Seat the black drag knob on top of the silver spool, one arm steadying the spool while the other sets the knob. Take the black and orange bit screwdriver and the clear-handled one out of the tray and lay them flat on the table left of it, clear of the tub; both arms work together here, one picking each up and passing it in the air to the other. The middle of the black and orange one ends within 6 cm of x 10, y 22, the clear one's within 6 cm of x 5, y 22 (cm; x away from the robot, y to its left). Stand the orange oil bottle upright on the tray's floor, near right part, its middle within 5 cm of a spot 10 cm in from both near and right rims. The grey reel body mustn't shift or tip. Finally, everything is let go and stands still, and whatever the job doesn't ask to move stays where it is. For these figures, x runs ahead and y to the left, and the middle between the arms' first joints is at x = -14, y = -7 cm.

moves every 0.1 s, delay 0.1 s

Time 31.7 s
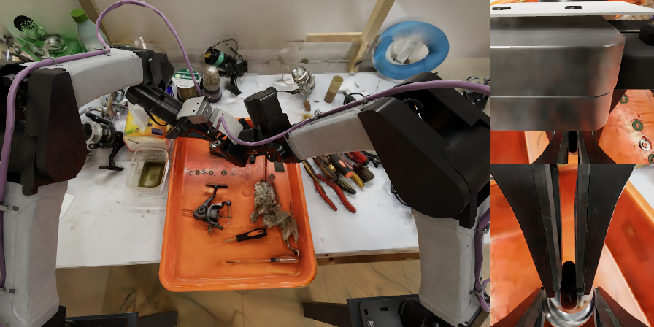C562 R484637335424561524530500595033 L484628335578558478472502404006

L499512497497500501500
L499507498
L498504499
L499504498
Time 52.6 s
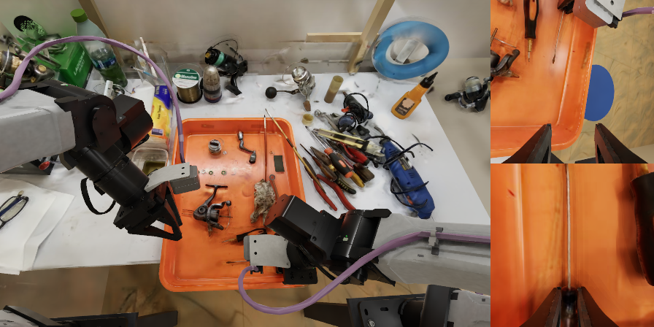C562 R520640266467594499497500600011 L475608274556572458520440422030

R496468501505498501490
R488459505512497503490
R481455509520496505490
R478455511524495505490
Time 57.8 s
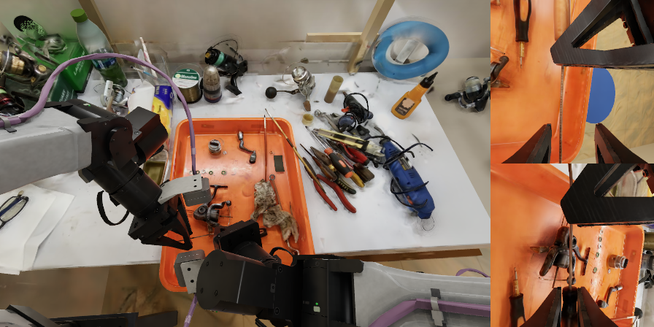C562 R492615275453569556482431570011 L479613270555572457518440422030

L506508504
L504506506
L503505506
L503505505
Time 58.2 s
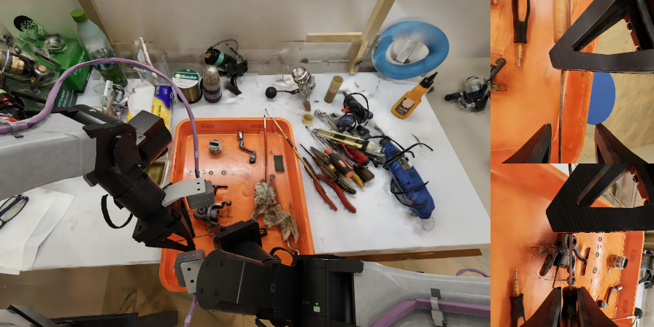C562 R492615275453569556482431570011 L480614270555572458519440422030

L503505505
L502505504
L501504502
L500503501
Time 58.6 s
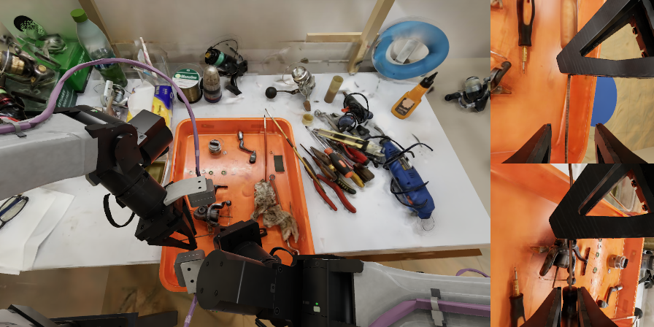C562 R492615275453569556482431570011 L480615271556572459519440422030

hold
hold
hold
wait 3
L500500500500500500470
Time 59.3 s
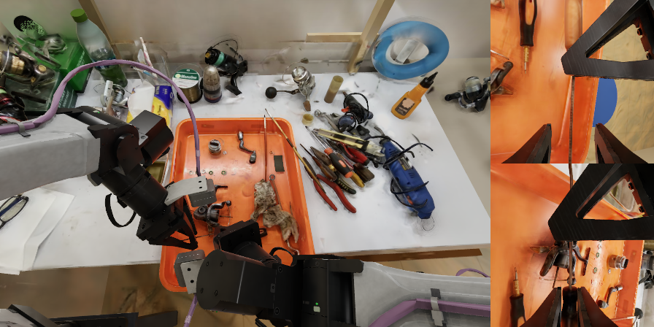C562 R492615275453569556482431570011 L480615271556572459520440422030

L500500500500500500470
L500499500500500500489
hold
hold
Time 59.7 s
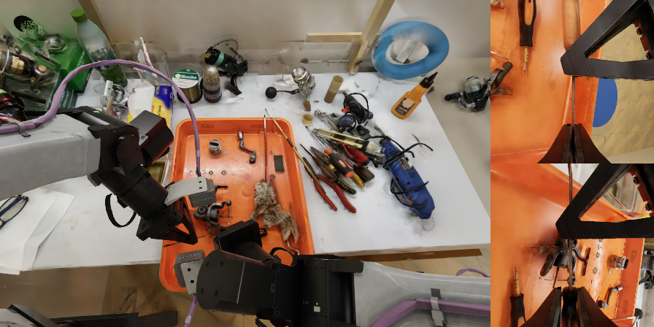C562 R492615275453569555482431570010 L480615271556572459519440422002

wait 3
R500500501500501500522
R500500501500501500522
R500500500500501500518
hold
hold
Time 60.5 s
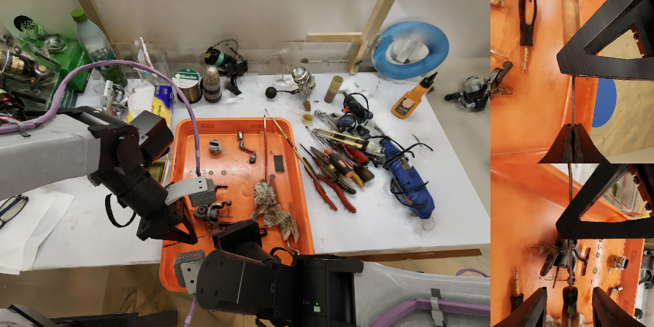C562 R492615275453569555482431570031 L480615271556572459520440423002

hold
R510493497493500498500
R519487492487500497500
R526485491480499496500 L486500501505501501499
R529487493476499496500 L473501503509502502499
R528501497475498494500 L460502503514503503499
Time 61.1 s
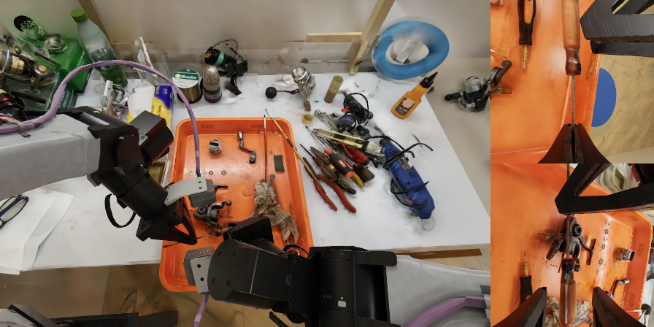C562 R498610275455576547482441578031 L478615271556573459520441422002

R526514498476496492500 L452502502517504504499
R521519499478495493500 L450503501518506505499
R512513496484494495500 L464503499513506505499
R507513496485493497500 L463504499513507505499
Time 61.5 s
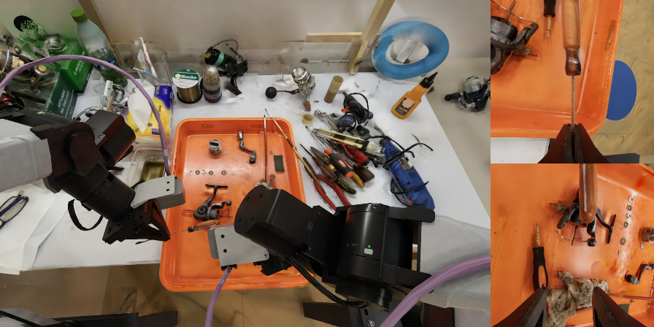C562 R506613278461586533481457588031 L466615273554579470522452415002

R505516498484493497500 L460505499514507505499
R507520502482493496500 L451505500516506506499
R505516501485494497500 L464503499513506505499
R502517496485493498500 L464503498513507505499
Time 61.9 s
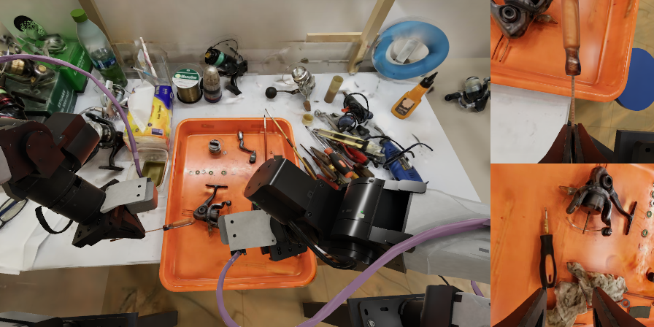C562 R510618281465591520479472594031 L453616274550584481523466409002

R500519494484493498500 L461504498514508505499
R501524496482493497500 L453505498515507506499
R501519496485495498500 L465504497512507505499
R499518493486494499500 L466505496512508506499
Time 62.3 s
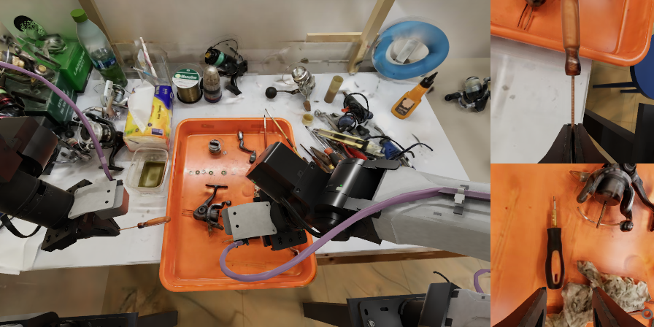C562 R511624282467594508477484596031 L443616275548587491523477405002

R497518491485494499500 L463506497514508506499
R496521492484495499500 L457507498515507506499
R498517493487496499500 L461514499514508506499
R499509491491496500500 L469522500512509506499
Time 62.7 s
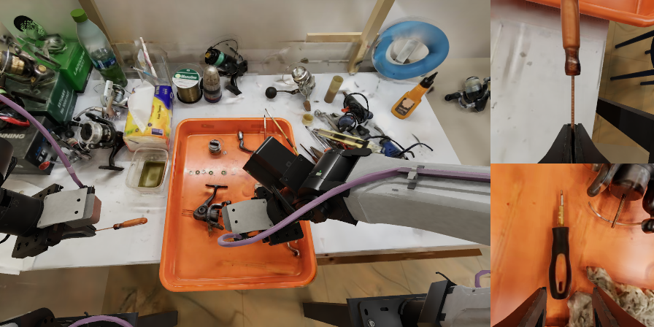C562 R511630282470595497475495597031 L431617275544590500522490403002

R498502492494496501500 L480529500509508505499
R498501493495496501500 L486533502506506504499
R498501494495497501500 L491535503504505503499
R498501494496497501500 L492533504504503503499
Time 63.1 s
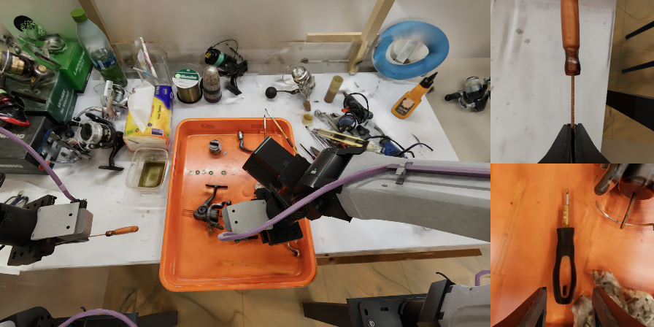C562 R511630281470595494474498597031 L427625274543590503517496402002

R499502495496498500500 L493525505504502504499
R501502496497498500500 L493521505504501504499
R501502498 L494518505504501504499
L495518502502501503499
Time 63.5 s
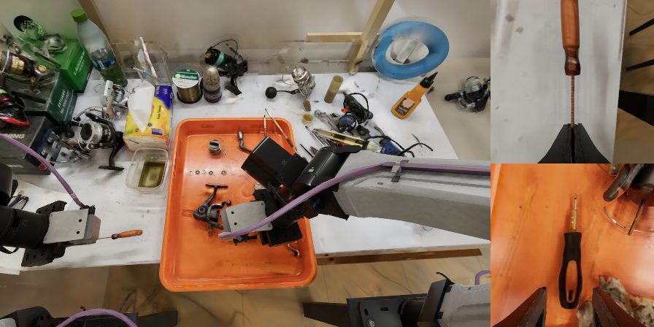C562 R511631280469595490472501596031 L426632274543590505516498401002

L496517501501501503499
L496515501
L496513500
L496512500
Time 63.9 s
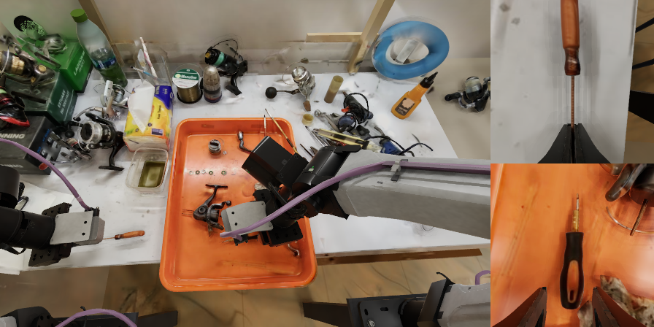C562 R511631279469594489471501596031 L426636275542591505515498401002

L497512499
L497512499
L498509498
L498507498
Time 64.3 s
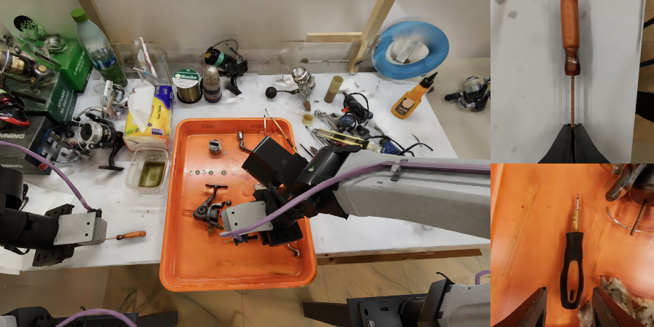C562 R511631279469594489471501596031 L425638275542591506515499401002

L498505498
L498505497
L498505497
L498505497
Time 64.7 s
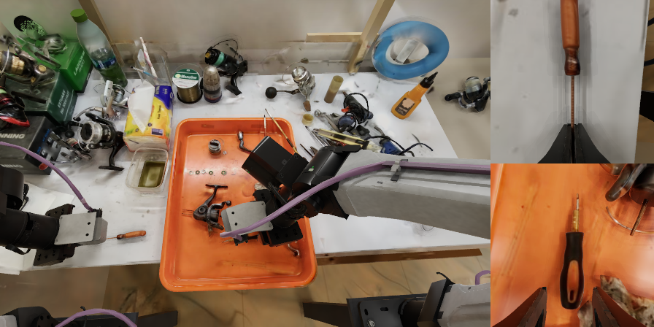C562 R511631279469594489471501596031 L425639275541591506515500401002

L499504497
L499502498
L499502498
L498502498
L499502498
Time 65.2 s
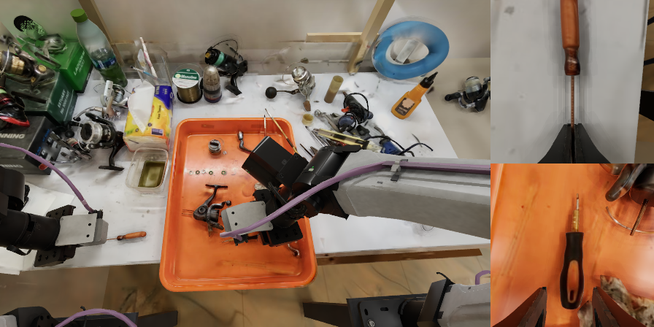C562 R511631279469594489471501596031 L425639275541591506515500401002

L499502498
L499501498
L499501498
hold
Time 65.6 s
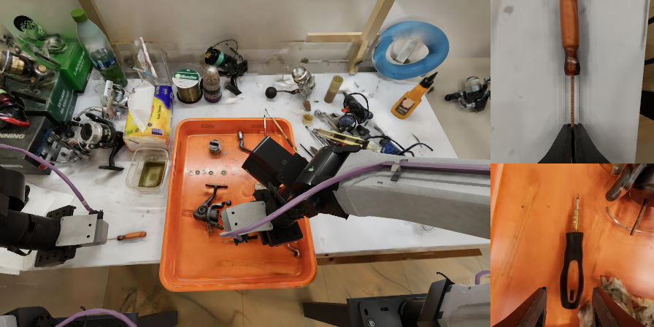C562 R511631279469594489471501596031 L425640275541591506515500401002

hold
R500506501501503498500 L499500499500500500514
R500512501501505496500 L499500499500500500506
R501512500501505496500
R501512500501504497500 L499500502501499500507
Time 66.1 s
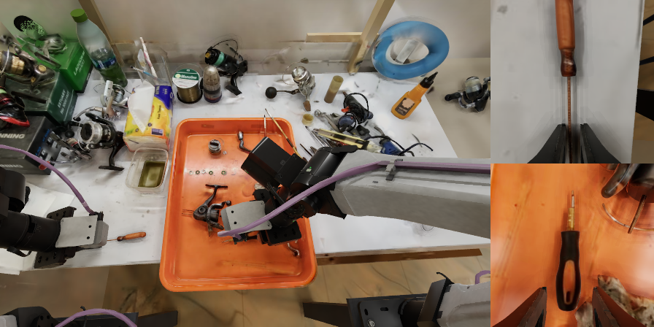C562 R511632280470595491474501596031 L425640274541591506514500401007

R501511498501503498500 L500500500500499500512
R501508498 L499500501500499500507
R501509498 L498500504
R501509498 L498500504
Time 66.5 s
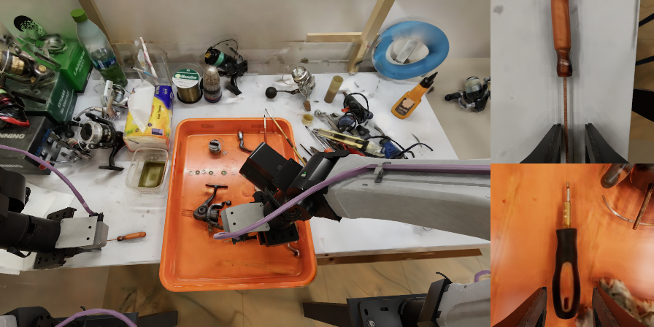C562 R511635281472596492476501597031 L425640274541591504514498401016

R500509498 L499500504
R501510497 L499500504
R500510497 L499500504
R501508497 L499500504
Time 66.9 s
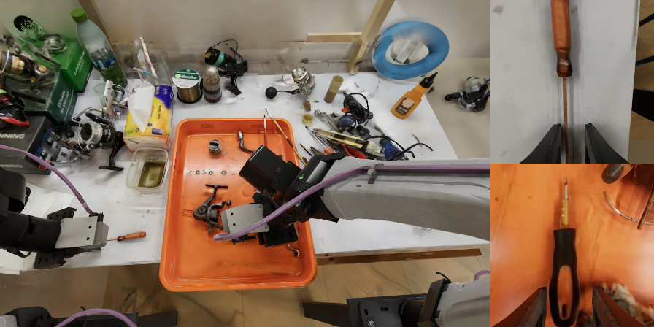C562 R511638281472596492476501597031 L425640274541591504514498401016

R501506497 L499500504
R500503497 L499500504
R500502497 L499500504
R501502497 L499500504
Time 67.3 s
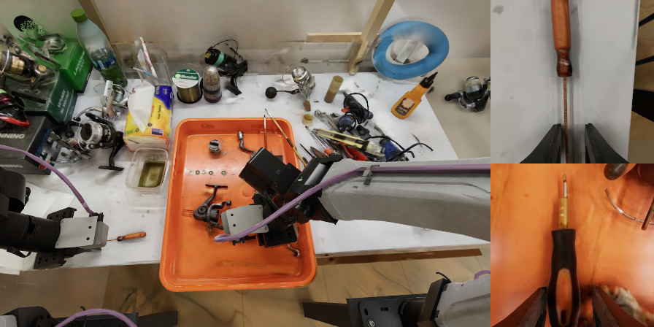C562 R511639281472596493477501597031 L425640274541591504514498401016

R501502497 L499500504
R501502497 L499500504
R501502498 L499500504
R501501499 L499500504
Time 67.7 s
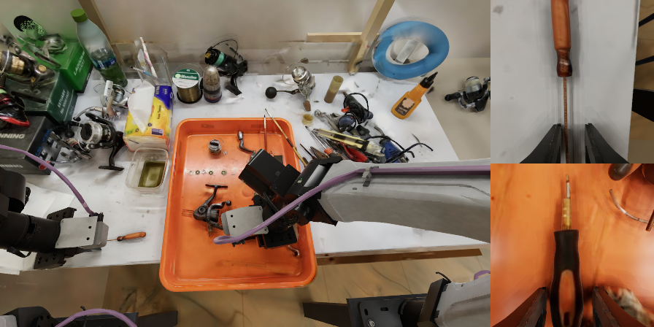C562 R511639280472596493477501597031 L425640274541591504514498401016

L499500504
L499500504
L499500504
L499500504
R500500500500500500468 L499500504
R500500500500500500468 L499500504
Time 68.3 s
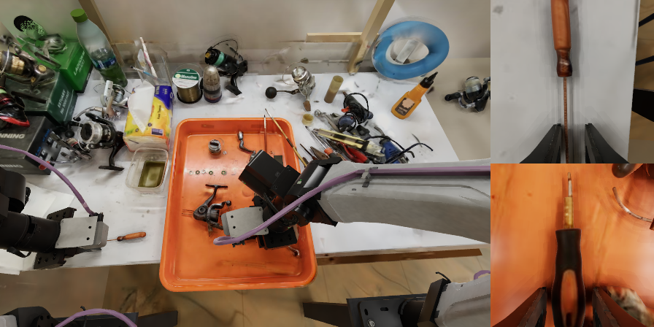C562 R511639280473596492477501597026 L425640274541591504514498401016

R500500500500500501479 L499500504
R500500500500500501479 L499500504
R500500500500500501479 L499500504
L499491504
L499483504
R501490501 L501472504500499499500
R503481501 L504461505498498498500
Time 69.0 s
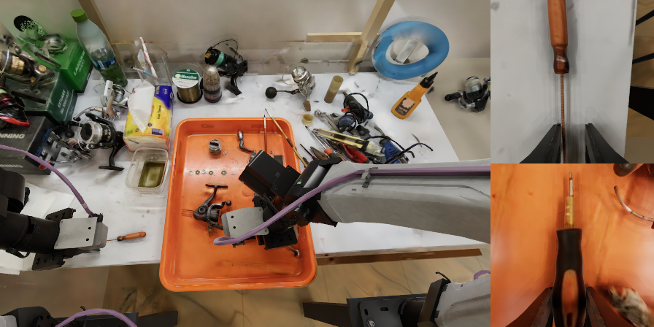C562 R511639280473596492477501597021 L425639273540592503514497401016

R500471500505500502490 L512447506492496495500
R496461500510499503490 L519437502486495492500
R488454503518500506490 L537438497480493490500
R484454501522500507490 L550443491476491488500
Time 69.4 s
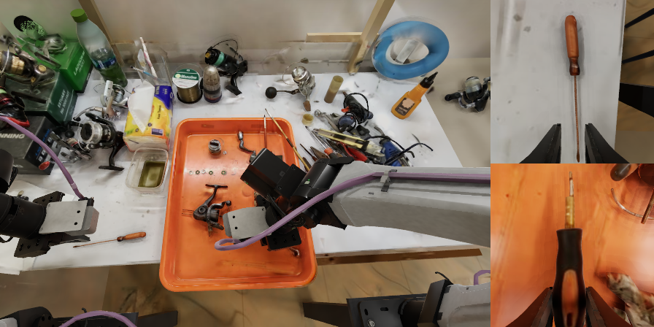C562 R512634279472596497476496597021 L426626277539592498513493401016

R483462501522501506490 L559458486476490488510
R485470503521502505490 L558468488478488488510
R485476506520504505490 L555476492481488489506
R482479506520504506490 L554478497482487490506
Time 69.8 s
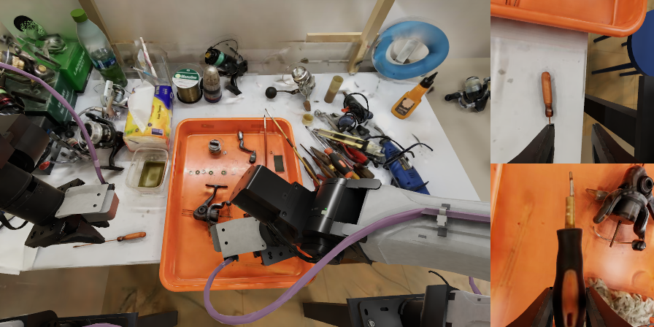C562 R507624277468594514473476593021 L440616274544588481513473405026

R477478506521504508490 L554479501483488490506
R474477506521504509490 L553478502484488490500
R473477507521504510490 L552479503485488490506
R474479508520504510490 L548479503487488490506
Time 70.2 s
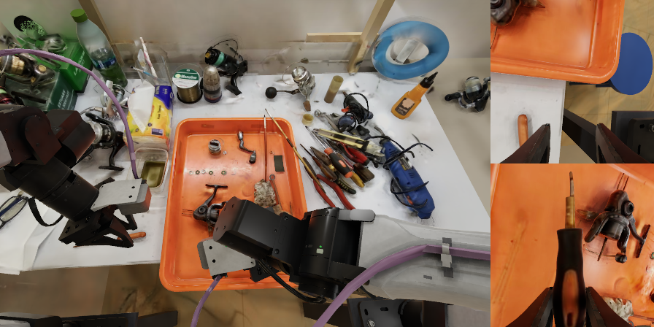C562 R501622274465589529473460588021 L454614272548582469515458411033

R476482508518504509490 L543480504488489491500
R479485508515504508490 L538481506490490491500
R483488508512504507490 L533482508493491491500
R483487508512504507490 L529483508495492491500
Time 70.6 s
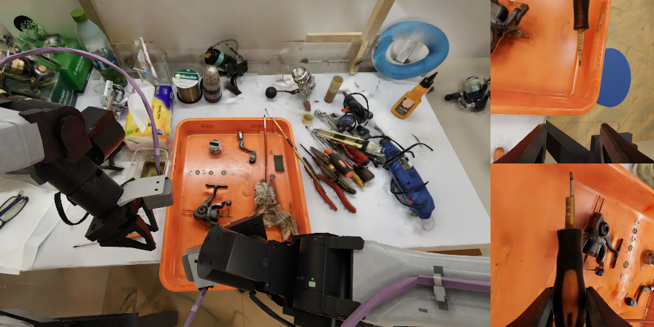C562 R495619274461582543475446580021 L465612271552577462519447417037

R483486507511504507490 L525484507496493492500
R483486506511503507490 L524484508496494492500
R483486506510503507490 L523485508497495492500
R482484506510503507490 L522485508497495492500
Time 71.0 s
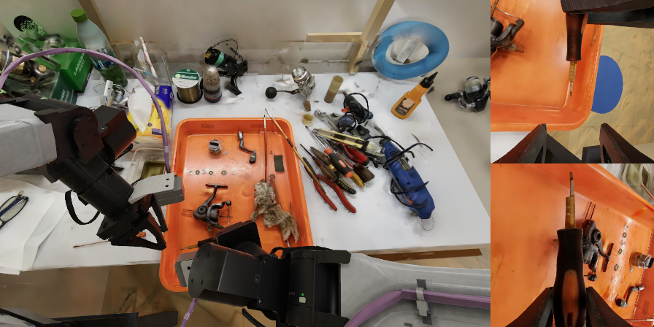C562 R493619274460578549476440576021 L468612271553575461521443420037

R482484505510503507490 L522485507497496492500
R483483505509503507490 L520485507497496492500
R484482506507503508490 L518485507498496492500
R485481508505503508490 L515486507499496493500
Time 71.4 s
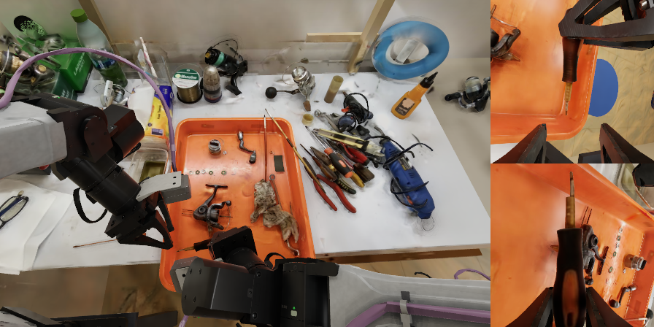C562 R491620273460575553476436573021 L471611272554573459521441422037

R486482508504503508490 L514486507500496493500
R487483507504502507490 L513486507500497493500
R488483506504502507490 L513486507500497493500
R488484506503502507490 L511488506500497493500
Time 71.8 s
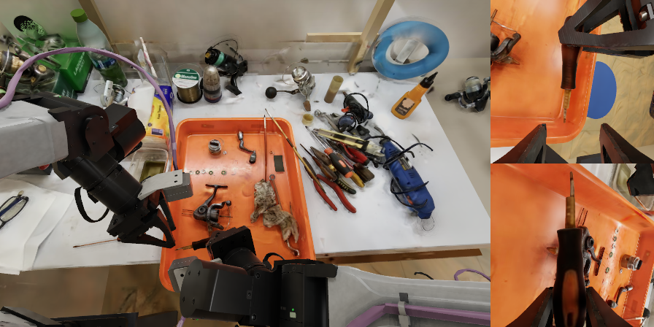C562 R491619273460574554477434572021 L472610272556573460521441422037

R490486505503502506490 L508492502500498495500
R493489503502501504490 L504495500500499497500
R497494502 L502497500
R499498501
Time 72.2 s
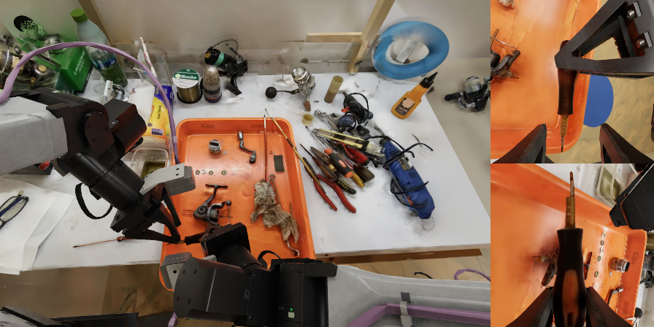C562 R488616275457570557481431570021 L474608273560570461520439423037

hold
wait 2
L504506499
L507512497
L508514497
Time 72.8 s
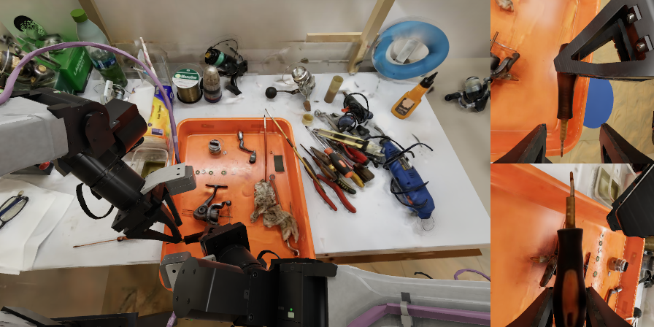C562 R488615275457570557482431570021 L475609273560570461519440422037

L507515495
L506514496
L506513495
L504511496
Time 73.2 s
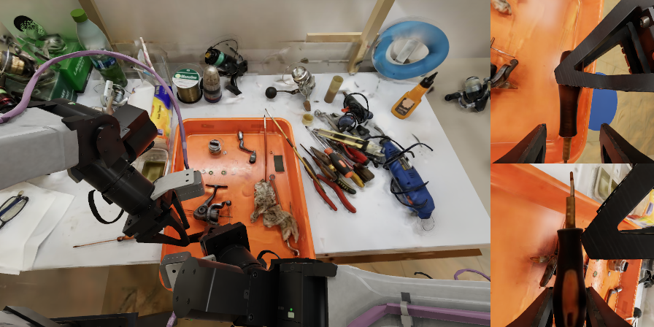C562 R488615275457570557482431570021 L478612272560570461519441421037

L503511496
L503511495
L504512494
L504511494
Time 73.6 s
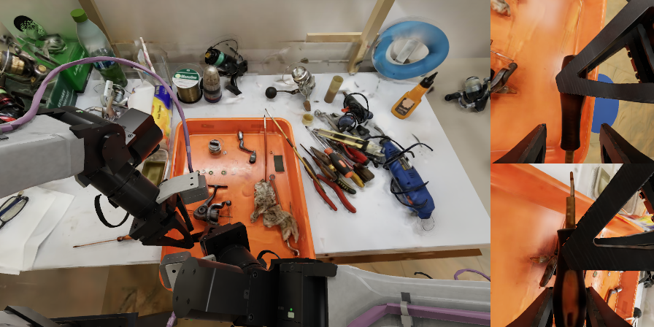C562 R488615275457570557482431570021 L479614272560570462519441421037

L502508496
L500507496
L499506496
L498506496
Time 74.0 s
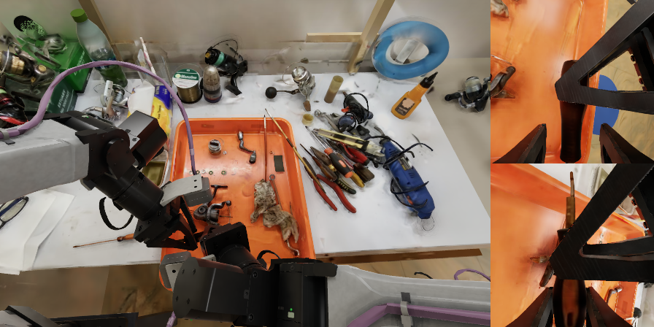C562 R488615275457570557482431570021 L480615272560570462519442421037

L498506496
L498506496
L498505496
L499503498
